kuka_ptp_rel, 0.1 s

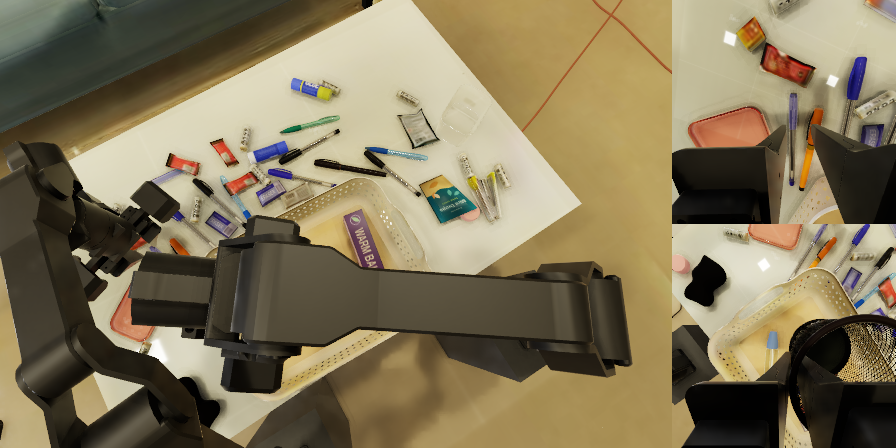R joints 56 116 116 -76 1 2, 246 133 174, 15 21 -97, 81 -58 0, 3. L joints 6 128 113 -75 0 -16, 432 275 66, 0 1 -100, 38 -92 -1, 22. Camera 178 60 651, 22 -13 -97, -50 -86 0

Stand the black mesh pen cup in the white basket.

R: PTP_REL {A1 0.07, A2 -0.41, A3 -2.62, A4 2.24, A5 0.02, A6 0.06}
R: GRIP(0.0)
L: GRIP(23.7)
